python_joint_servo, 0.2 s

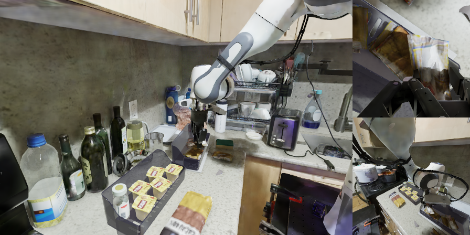R joints -29 19 15 -126 -7 145 -58, 541 -126 111, 1 2 -100, -74 67 1, 46. Camera 200 578 487, 52 -80 -31, -84 -55 1
arm.servo_j([-0.501, 0.331, 0.261, -2.207, -0.123, 2.532, -1.007])
arm.gripper.move(0.046)

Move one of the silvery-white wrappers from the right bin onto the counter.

arm.servo_j([-0.440, 0.099, 0.252, -2.563, -0.066, 2.717, -0.582])
arm.gripper.move(0.006)
